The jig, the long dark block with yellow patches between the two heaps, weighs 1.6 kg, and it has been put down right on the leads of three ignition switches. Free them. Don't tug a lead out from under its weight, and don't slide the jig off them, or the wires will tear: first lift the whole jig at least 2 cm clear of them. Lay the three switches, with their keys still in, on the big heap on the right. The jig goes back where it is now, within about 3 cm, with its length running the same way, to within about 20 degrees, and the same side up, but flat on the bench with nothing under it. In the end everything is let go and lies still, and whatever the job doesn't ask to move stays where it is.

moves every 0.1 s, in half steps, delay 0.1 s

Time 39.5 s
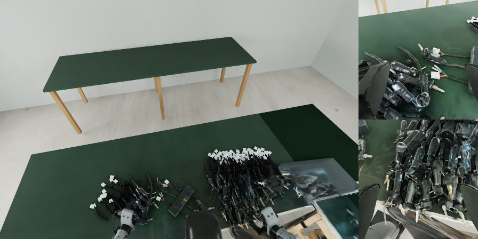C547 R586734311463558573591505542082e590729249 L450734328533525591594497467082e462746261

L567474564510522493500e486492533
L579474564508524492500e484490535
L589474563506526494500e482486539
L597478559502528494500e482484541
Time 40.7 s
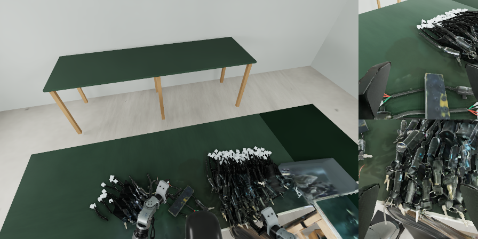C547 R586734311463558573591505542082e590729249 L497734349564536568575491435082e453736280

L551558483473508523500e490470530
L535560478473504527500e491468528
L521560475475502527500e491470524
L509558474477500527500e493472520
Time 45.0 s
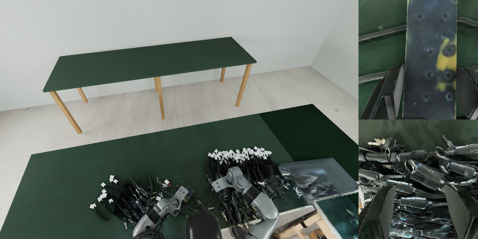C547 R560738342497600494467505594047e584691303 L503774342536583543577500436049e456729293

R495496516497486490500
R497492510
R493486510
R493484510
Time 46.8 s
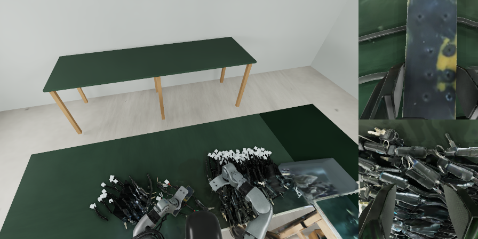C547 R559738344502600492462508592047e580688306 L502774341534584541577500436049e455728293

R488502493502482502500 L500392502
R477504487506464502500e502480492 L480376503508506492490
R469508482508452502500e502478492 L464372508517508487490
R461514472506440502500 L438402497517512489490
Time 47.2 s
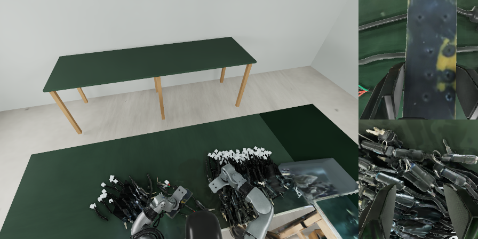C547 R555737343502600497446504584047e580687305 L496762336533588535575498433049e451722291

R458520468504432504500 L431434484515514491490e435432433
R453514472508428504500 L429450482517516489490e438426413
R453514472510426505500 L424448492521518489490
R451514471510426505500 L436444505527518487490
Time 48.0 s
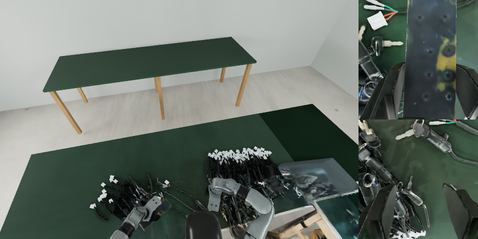C547 R538741334494600507401493514047e579686305 L465759320536590525567494426049e441693270

R452514467508426504500 L449446513527520483490
R454516468508426504500 L422462490516518491490
R454516470510426505500 L403474481512514501490
R454514468510426503500 L426470494514512503490
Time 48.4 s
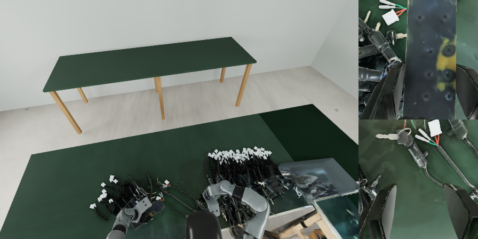C547 R529742329487599510405491470047e575687308 L455756316546585526560491421049e444685269

R454514468510428503500 L453462510518512503490
R456516470508428502500 L479464521518508503490
R456516470508428504500 L489466523516506503490e499500490
R451546475508436504500e461558522 L493468526516504503490e499500490
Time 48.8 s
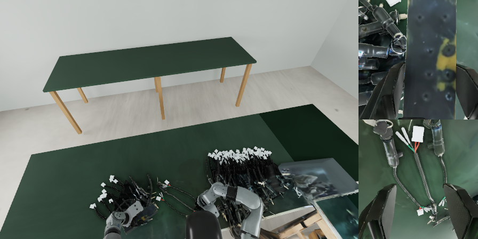C547 R519744323480598508429491431047e569692311 L450755314548584525557492418049e443686269

R445576479508444502500e453580520 L493470526514504503490
R452586492508466502500 L487476515510502507490
R466578506508486500500 L489474517510500507490
R482558507 L495472524514502505490
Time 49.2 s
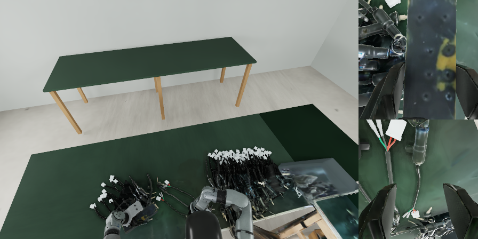C547 R510758320477597505449492414047e562702314 L449754315547584525556494417049e443687268

R490540505 L499478522512502501490
R500522502 L501488514508500498490
R500514498 L498494506
R500508494
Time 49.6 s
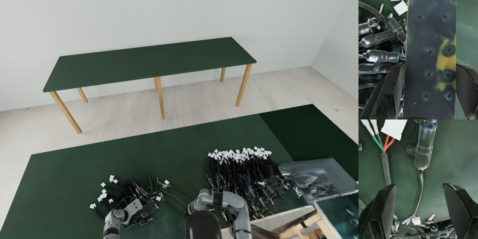C547 R508762321477597507448494415047e560706314 L449752318547583529555498417049e443686268

R502508494
R502506494
R502506494
R502504494
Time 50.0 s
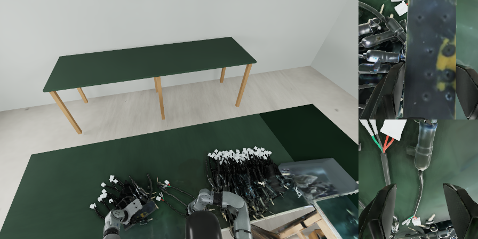C547 R508762321477597507448493415047e560706314 L449752318547583530555498417049e443686268

R502504496
hold
hold
hold
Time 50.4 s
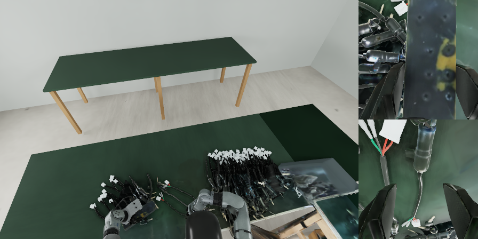C547 R509763321477597506448493415047e560707313 L449752318547583530555498417049e443686268

hold
R498516496500504500500
R498532492500510500500
R496544494502510500500
R496546498502508500500
R498540504
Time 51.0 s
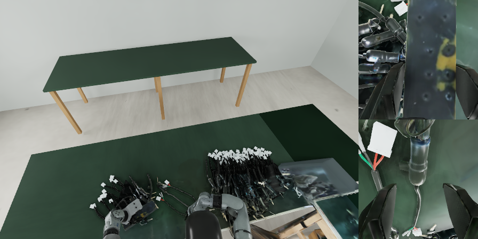C547 R508770318477597506444492417047e560711313 L449752318547583530555498417049e443686268

R500534508
R500518506
R498508504
R498502502502500500460
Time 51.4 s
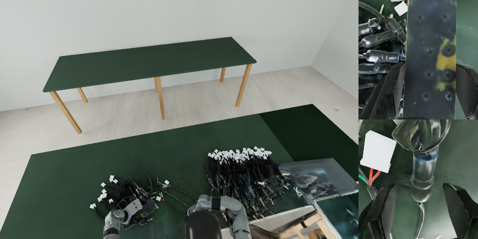C547 R508774319478597507443493418047e559714312 L449752318547583530555498417049e443686268

R500502500502500500460
R500500500500500502468
R500500498500500502481
R500500500500500500481
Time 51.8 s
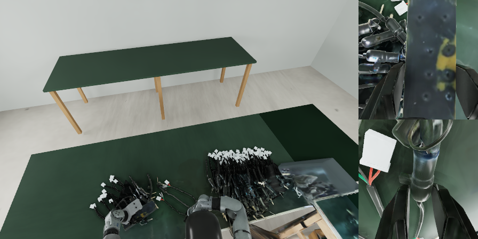C547 R508774319477597507443493418020e560714312 L449752318547583530555498417049e443686268

R500500500500500500481
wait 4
R500482500
R500462500
R498424498
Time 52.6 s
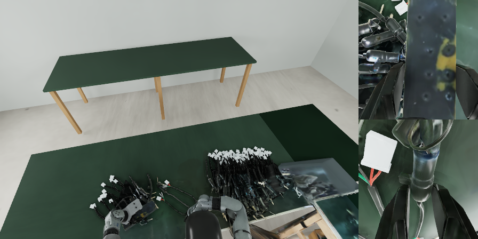C547 R509772319478597507443493418020e560711312 L449752318547583530555498417049e443686268

R494396498
R518376503
R540370506
R581396520496500502490
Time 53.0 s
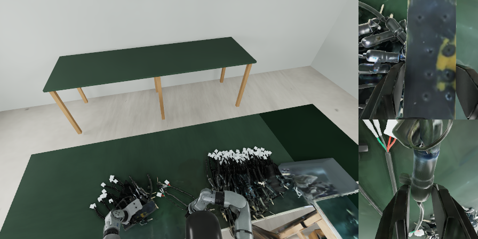C547 R513753322478597509442495419020e565702312 L449752318547583530555498417049e443686268

R605426525496502502490
R616456532500522502490
R612468536504540500490
R589480531506556502490
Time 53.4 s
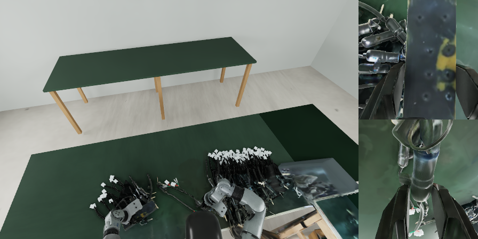C547 R534743329480597512431495428020e579694307 L449752318547583530555498417049e443686268

R565488523506564502490
R555496521506568502490
R555498521506572502490
R557498523506572502490
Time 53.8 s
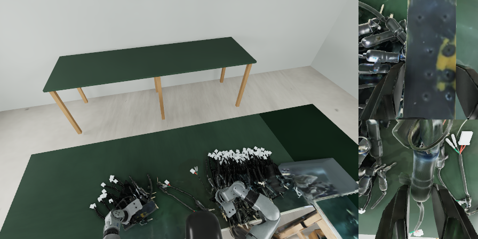C547 R547741333488596523408498460020e588691299 L449752318547583530555498417049e443686268

R557496523506572502490
R559496523506572502490
R561496523508574500490
R563496523508574500490e515510479
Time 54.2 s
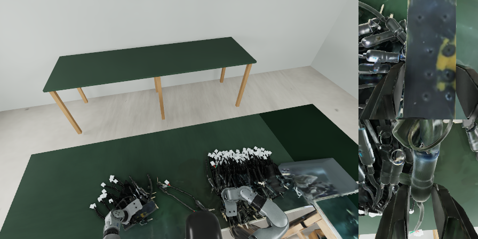C547 R558741337500595530400499503020e592690294 L449752318547583530555498417049e443686268

R563496525508576500490e513510485
R563490527510574503490
R562484531512574501490
R567490526510576501490
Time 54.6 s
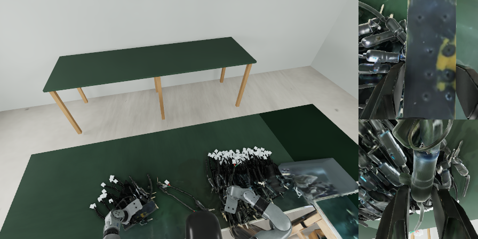C547 R569741340514594531410498544020e594692292 L449752318547583530555498417049e443686268

R569494526508578500490
R571496524508578500490
R571494526508576500490
R571494524508576500490
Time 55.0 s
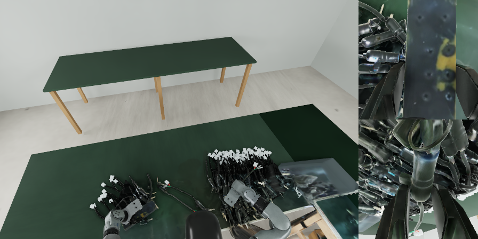C547 R580741344527593526438496578020e593693293 L449752318547583530555498417049e443686268

R571494522508574498490
R563504519508564498490
R553514517508554498490
R537530512506536498490e489506515
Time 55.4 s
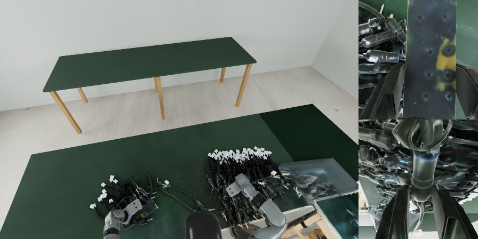C547 R589743346535592517471494595020e591695296 L449752318547583530555498417049e443686268

R526544507504522498490e491506512
R516536503504510498490
R508524502504506498490
R508508502
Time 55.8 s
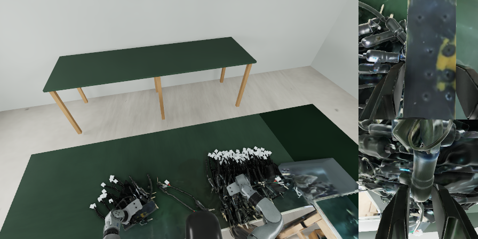C547 R592750347537592514479493598020e590697298 L449752318547583530555498417049e443686268

R504500504
R504496504
R504496502
R504496502
R504496504
R504496504
R504496502
R502498502
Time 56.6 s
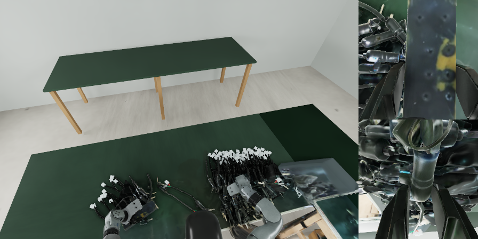C547 R592750347537592514480493598020e590697298 L449752318547583530555498417049e443686268

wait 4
R500498500500500500514
R500498500500500500509
R500498500500500500506
hold
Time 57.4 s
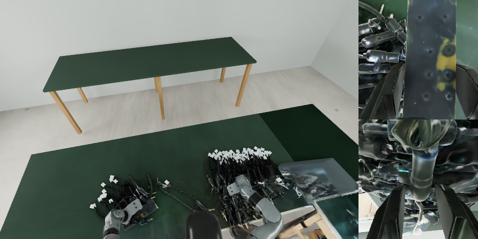C547 R592750347537591515480492598029e590697298 L449752318547583530555498417049e443686268

R500480500
R500460500
R486446497498484502500
R472442495494470502500e505458484
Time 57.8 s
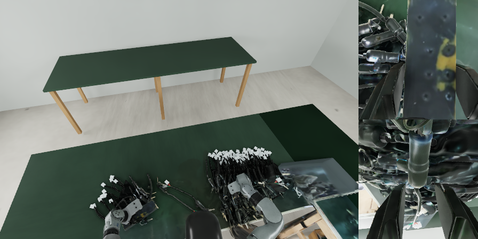C547 R593744348538591517479491597029e590694297 L449752318547583530555498417049e443686268

R452468492492450502500e505466484
R443498487488436501500
R437522483486428501504
R433516486488426503500
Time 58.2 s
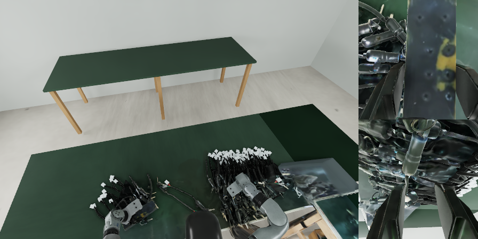C547 R585739347531592524449494586030e591689295 L449752318547583530555498417049e443686268

R433514488490426501500
R435510489492426502500
R435510489492426502500
R435508489492426502500
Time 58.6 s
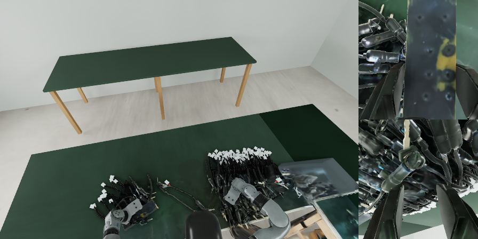C547 R574741346517594530417497556032e591689294 L449752318547583530555498417049e443686268

R435508489490426501506
R437508489490428501506
R437510489490428501505
R439510487492428502500
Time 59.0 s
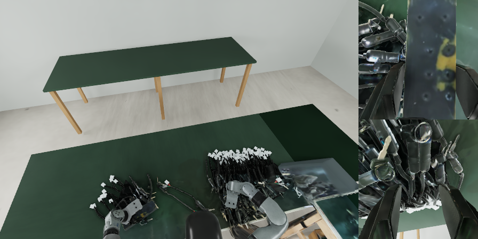C547 R563742345503595530401498515038e589689297 L449752318547583530555498417049e443686268

R441510487492428502500
R441508487492428502500
R441508487492428502500
R445508487492430500500e466522534
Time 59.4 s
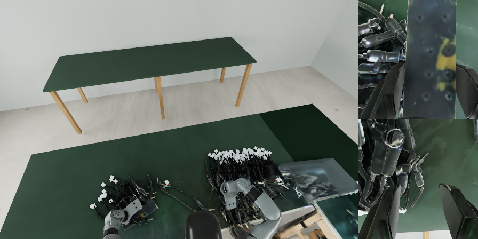C547 R551744343489596525404496471038e585690302 L449752318547583530555498417049e443686268

R437518485492430500506e460530538
R429530484492432500506
R419554486494446500500
R415576486496460500500
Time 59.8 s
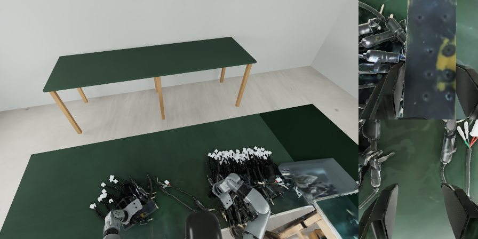C547 R538749341480597514424494435044e577696308 L449752318547583530555498417049e443686268

R427576488498480500500
R442568493500492500500
R466546496
R480530497
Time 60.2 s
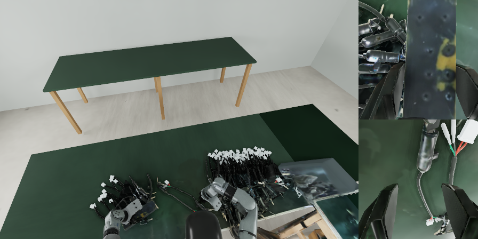C547 R525761339478597511431492428044e570703312 L449752318547583530555498417049e443686268

R492514498
R496510494
R498506494
R496506494
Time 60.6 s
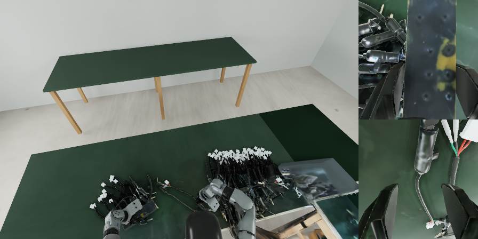C547 R525762339479597512430493429044e568704312 L449752318547583530555498417049e443686268

R498504492
R498504492
R496504492
R496502496
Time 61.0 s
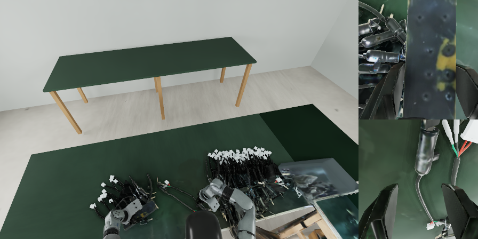C547 R525763339479597511430493429044e568704312 L449752318547583530555498417049e443686268

R498500496
hold
hold
hold
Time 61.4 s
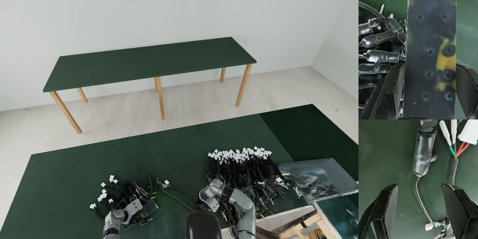C547 R525763339479597511431493428044e568705312 L449752318547583530555498417049e443686268

hold
R496516502500506500500
R492532502500510500500
R490544503500512500500
R494548506502510500500
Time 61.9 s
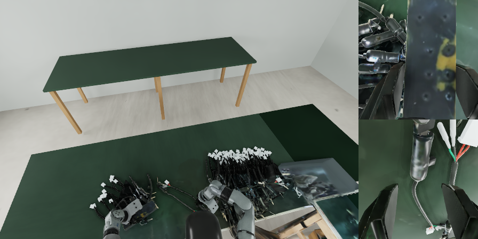C547 R523767338479597510428492431044e567707312 L449752318547583530555498417049e443686268

R498542506502506498500
R502536508
R502520506
R502510504
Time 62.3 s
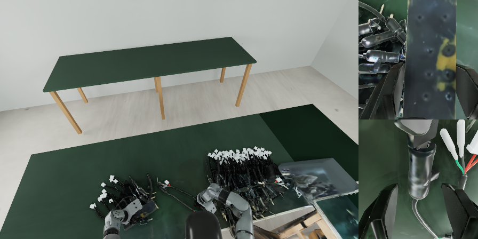C547 R523774338480597511426492433044e566711312 L449752318547583530555498417049e443686268

R502502502502500500460
R502502502502500500460
R500502502502500500470
R500500502500500500482
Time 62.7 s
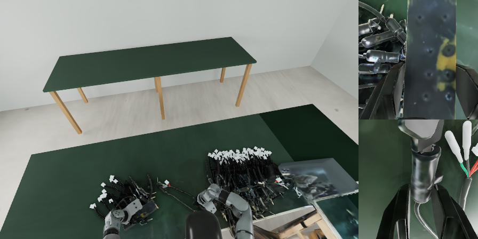C547 R523774339480597512426493433019e566711312 L449752318547583530555498417049e443686268

R500500500500500500482
R500500500500500500482
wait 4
R502490500500508500490
R504480500500518500490
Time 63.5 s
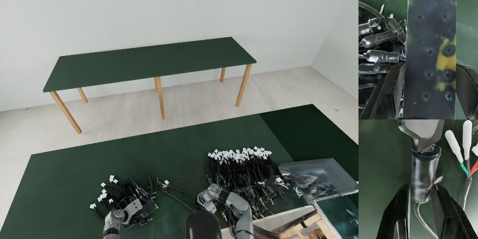C547 R524774339480597513425493434019e566711311 L449752318547583530555498417049e443686268

R502460498500526502490
R500442498498528502490
R498414496498518504490
R494392496498508504490
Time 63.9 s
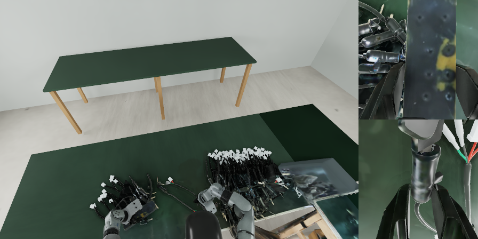C547 R525766339484597516416495447019e569708311 L449752318547583530555498417049e443686268

R520378503
R546376506
R589400517498508502490
R609424524498516504490
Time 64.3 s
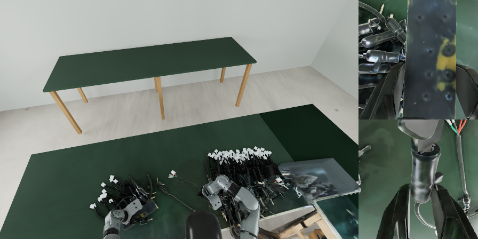C547 R534745342484597518414495449019e574698310 L449752318547583530555498417049e443686268

R603454523500538504490
R585470522504554502490
R565484517504566502490
R553492515504568502490
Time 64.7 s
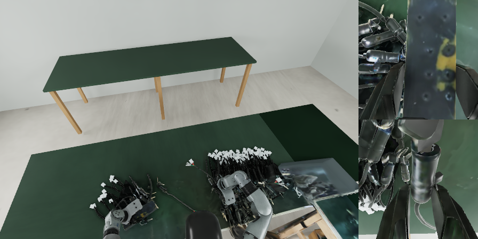C547 R553740347491597523403496476019e582692305 L449752318547583530555498417049e443686268

R551494517504570502490
R553494517504572502490
R555496515504572502490
R557496515506574502490
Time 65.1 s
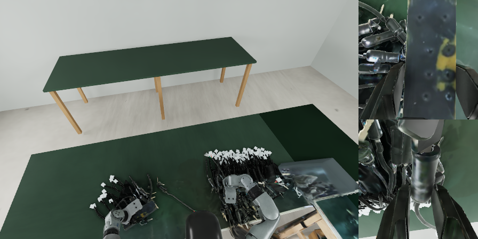C547 R563739349502596527402497519019e587691301 L449752318547583530555498417049e443686268

R559496515506574502490
R559494517506574502490
R561494517506574500490
R563494517506574500490
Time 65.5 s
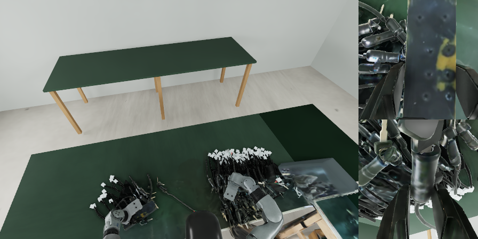C547 R573739352515595527419496558019e588692299 L449752318547583530555498417049e443686268

R567494518506576500490
R567494518506576500490
R565496515506574500490
R565496515506572500490
